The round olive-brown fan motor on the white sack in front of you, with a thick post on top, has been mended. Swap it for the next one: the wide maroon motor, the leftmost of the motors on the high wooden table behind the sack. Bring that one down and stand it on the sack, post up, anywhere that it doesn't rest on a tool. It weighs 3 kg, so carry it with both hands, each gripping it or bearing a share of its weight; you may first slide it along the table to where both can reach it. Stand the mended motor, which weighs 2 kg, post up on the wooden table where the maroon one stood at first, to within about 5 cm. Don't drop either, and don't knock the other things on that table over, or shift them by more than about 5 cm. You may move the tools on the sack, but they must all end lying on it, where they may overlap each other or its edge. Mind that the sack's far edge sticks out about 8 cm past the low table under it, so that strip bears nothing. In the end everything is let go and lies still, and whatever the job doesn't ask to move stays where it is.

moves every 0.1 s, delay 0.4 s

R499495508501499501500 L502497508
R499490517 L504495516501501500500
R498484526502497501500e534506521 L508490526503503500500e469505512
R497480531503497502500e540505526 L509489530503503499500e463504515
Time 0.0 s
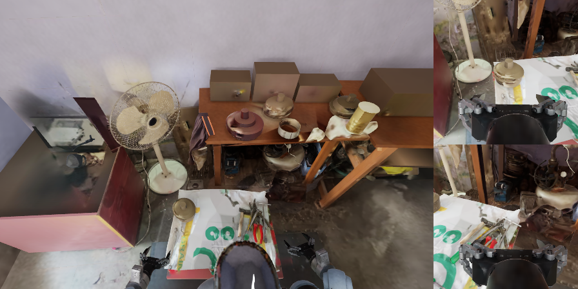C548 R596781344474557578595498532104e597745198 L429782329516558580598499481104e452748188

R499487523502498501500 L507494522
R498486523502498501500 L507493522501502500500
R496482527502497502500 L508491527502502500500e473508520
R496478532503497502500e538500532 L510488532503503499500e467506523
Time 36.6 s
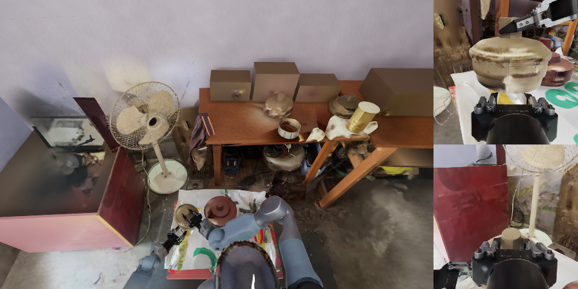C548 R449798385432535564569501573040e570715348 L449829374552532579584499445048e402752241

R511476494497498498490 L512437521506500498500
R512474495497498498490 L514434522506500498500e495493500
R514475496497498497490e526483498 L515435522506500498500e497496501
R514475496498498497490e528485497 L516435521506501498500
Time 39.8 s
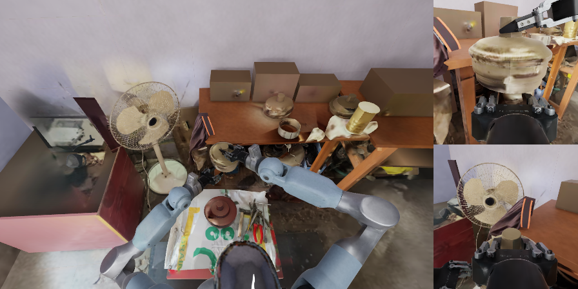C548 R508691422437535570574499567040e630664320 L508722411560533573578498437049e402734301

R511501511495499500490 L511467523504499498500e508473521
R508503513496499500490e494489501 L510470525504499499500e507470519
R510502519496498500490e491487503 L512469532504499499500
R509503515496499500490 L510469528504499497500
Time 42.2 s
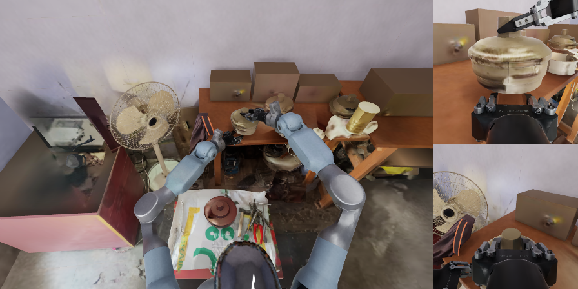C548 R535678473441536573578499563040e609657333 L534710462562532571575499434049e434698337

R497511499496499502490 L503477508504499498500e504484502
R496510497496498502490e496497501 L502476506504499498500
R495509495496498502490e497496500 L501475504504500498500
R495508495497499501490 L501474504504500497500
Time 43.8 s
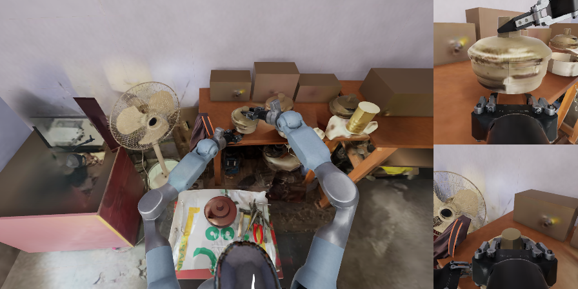C548 R536678476441536572577499564040e606657335 L535710466562532572576499435049e437694339

R495510495496499501490 L501475503504500497500
R495513494496499501490 L501478503504499498500
R495516494496498502490 L502481503504499498500
R496518494496498502490 L502484503504500497500
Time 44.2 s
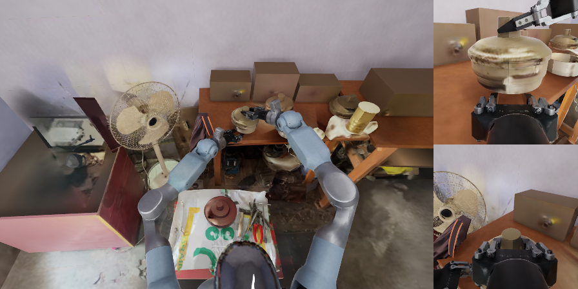C548 R536678476441536573577499563040e606657335 L535710466562532571576499435049e437695339

R496520494496498502490 L502485503504500497500
R496521495496499501490 L502485502504500497500
R497522497496499501490 L501484502504500497500
R498523497496499501490 L501484502504500497500
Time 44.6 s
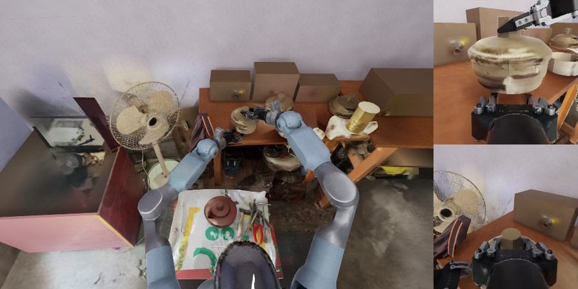C548 R536679476441535573577499563040e606657335 L535711466562532572576500435049e437695338

R500524498496499501490 L501484501504500497500
R501523498496499501490 L500485498504500497500
R502524498495500501490 L499489495503500498500e491497497
R502523496495500500490 L497493491502500498500e487498495
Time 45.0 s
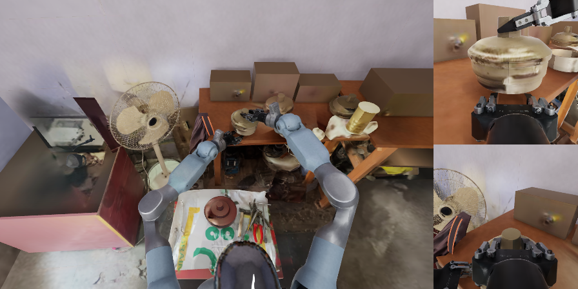C548 R535682476441535572577499564040e607659335 L535714466562532572576499435049e436696338

R502521495495500500490 L494496488
R501519495495500500490 L491498485
R502517496496500500490 L489500482
R504514497496500500520 L484500477
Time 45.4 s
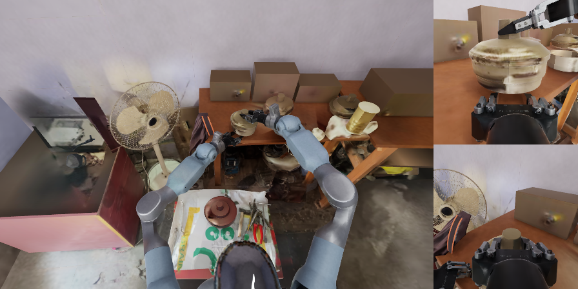C548 R535684476440534572577499564040e607660335 L533714464562530573576500436049e433697337

R505510498496501501520 L480499473
R509505497496502501522 L480495474
R512507493496501500510 L483491475
R517502488495501500511 L486484478
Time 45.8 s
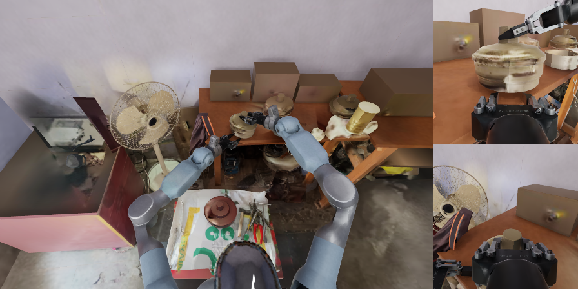C548 R534686474439535571575499566040e608660335 L528714458562528573576500435049e424698333

R521498485495501500508 L485480481
R522493482495501500517 L488477485
R521495482495502499513 L490480488
R519498485495502499509 L493484491
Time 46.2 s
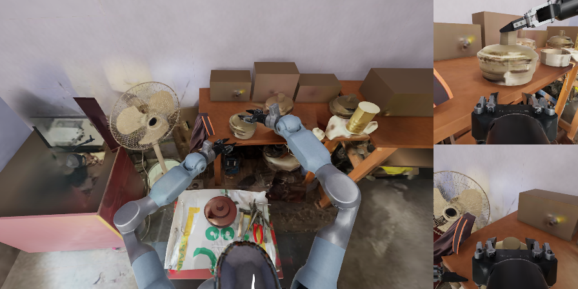C548 R535680472438534571575499566063e610657333 L521712448562529573576499435049e414698327

R514506490495501500500 L494488494
R514510492495501500510 L496491496
R514511492495501500510e503491492 L496493497
R514510492495501500508e502490492 L496494498
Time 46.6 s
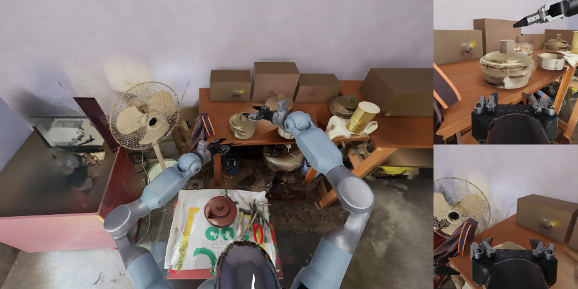C548 R540669466439533572576499565079e614653327 L517705443563528573576499435049e409696323

R513512495495502499500 L497495499e496489497
R510514495494501500500 L498495499e497488497
R511515496494502500500 L497496499
R513515497495502500500 L496498499
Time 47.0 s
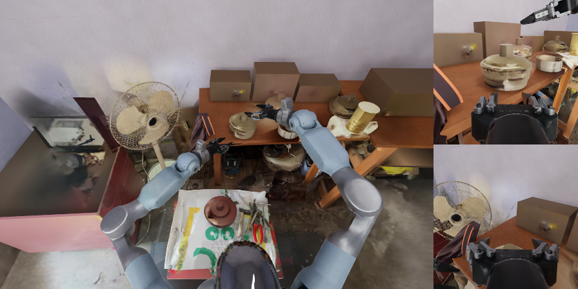C548 R543666463438533572576499566088e616651324 L516703441563528573576500435049e408694322

R512515497495502500500 L497498499
R511516497495501500500 L497498500
R510517498494501500500e499494497 L498498500
R510518499494502500500e498495498 L498499500e498492498
